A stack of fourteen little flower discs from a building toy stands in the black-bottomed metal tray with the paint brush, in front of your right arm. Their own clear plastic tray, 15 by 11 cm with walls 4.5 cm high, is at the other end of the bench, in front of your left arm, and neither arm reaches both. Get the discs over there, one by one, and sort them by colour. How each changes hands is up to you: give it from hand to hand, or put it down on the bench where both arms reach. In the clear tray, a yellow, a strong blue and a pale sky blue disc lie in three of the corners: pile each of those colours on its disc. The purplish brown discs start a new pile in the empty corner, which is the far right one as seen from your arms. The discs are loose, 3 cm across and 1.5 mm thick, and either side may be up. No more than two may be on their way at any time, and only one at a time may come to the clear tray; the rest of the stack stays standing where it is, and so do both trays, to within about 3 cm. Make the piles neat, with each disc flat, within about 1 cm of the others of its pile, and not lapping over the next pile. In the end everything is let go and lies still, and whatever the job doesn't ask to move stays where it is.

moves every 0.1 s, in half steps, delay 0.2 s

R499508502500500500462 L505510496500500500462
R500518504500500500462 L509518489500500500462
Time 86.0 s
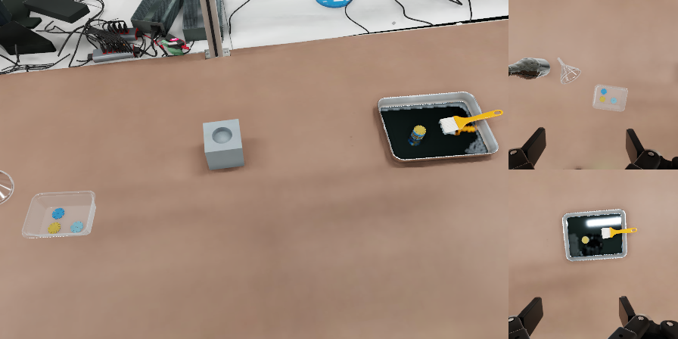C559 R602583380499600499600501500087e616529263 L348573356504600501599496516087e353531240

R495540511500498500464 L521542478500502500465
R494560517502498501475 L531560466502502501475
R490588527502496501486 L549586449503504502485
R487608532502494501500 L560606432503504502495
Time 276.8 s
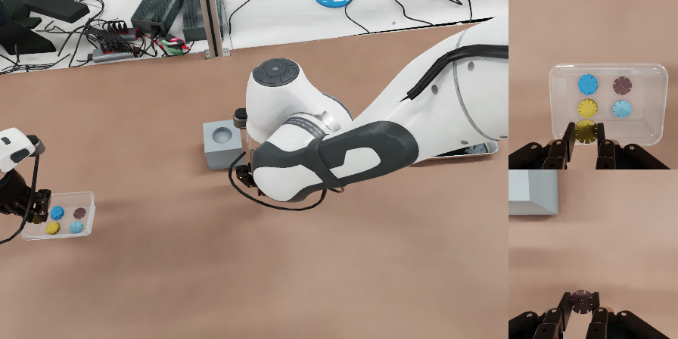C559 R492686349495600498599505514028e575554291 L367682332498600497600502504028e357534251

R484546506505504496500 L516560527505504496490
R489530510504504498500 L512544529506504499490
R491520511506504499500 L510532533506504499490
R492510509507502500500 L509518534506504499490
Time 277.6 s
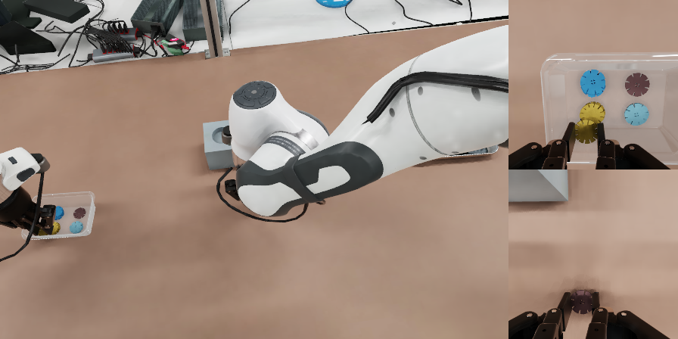C559 R488695348497600496599504513028e570560294 L367692331500600497600501504028e356537258

R496500507507502500500 L511506535506504499490
R495502504506502499500 L509508530
L507508519
L505506510
L502502504
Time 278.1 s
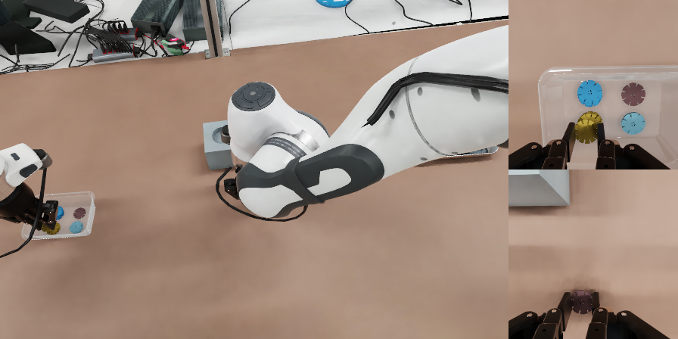C559 R488695348497600499599503513028e570560293 L367692334500600499600500503028e356538259

hold
L499496497
L499496497
L499496497
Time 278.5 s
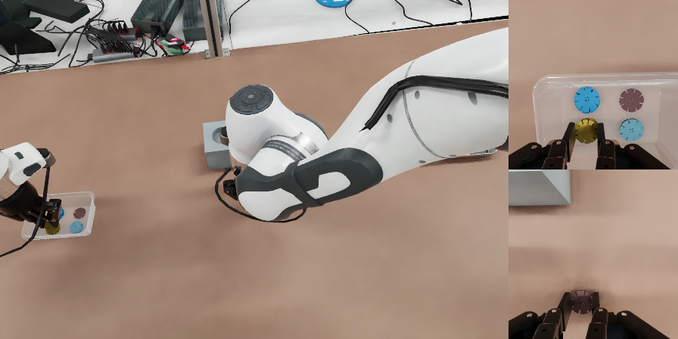C559 R488695349497600500599503513028e569561293 L368693336500600500600500502028e356539261

L499496497
L499496497
L499496497
L499496497
L499496497
R500504500 L499500490
R500510500 L500506486
R499510502 L500508486
R499510502 L500508486
R499506502500500500522 L499504490500498500514
R499502502500500500522 L500502493500498500506
R499490502502500501520 L500490496502498501506
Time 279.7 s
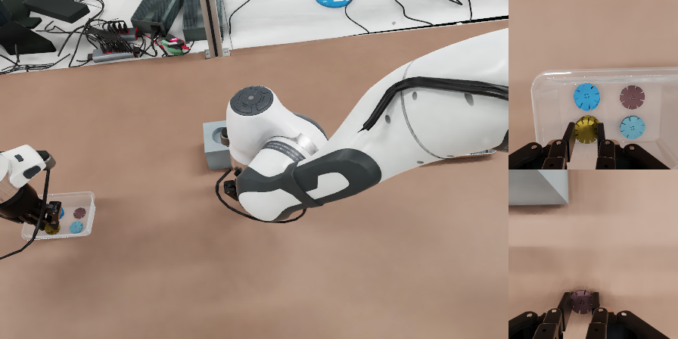C559 R488697348497600499599503512029e569561293 L368694334500600499600500502028e356539261

R501480503502500501510 L500480496
R513458506 L500450496
R525436509 L500424493
R563424521 L531406492
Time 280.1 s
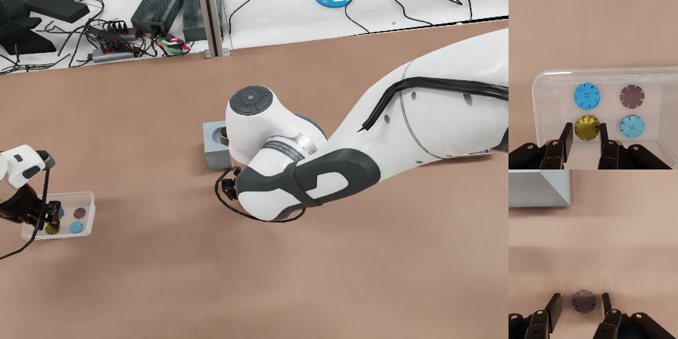C559 R487696349497600500599503512050e570561293 L368693335500600501600500502033e356538259

R600420529 L562396492
R644436535495498497500 L612422496
R668452538493498496500 L649452500494496498500
R677470535492498497500 L671482507494494498517
